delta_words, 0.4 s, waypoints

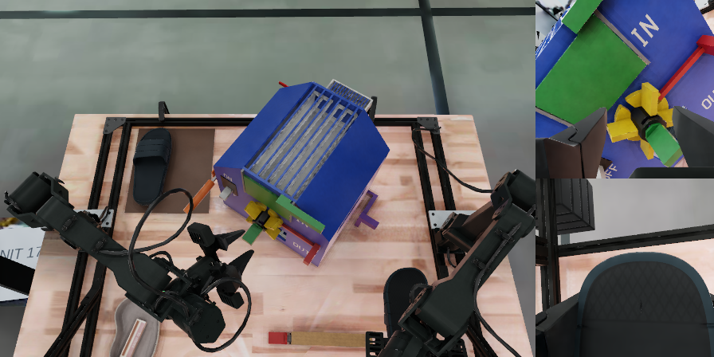R 279 887 2, 12 91 -40, -98 17 9, 69. L -54 769 223, 68 31 67, 33 69 -65, 44. Camera 1020, -1 90 43, 100 1 0

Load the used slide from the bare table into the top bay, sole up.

R left 14 up 24 away 5 tipaway 2 close 14 L right 0 open 1
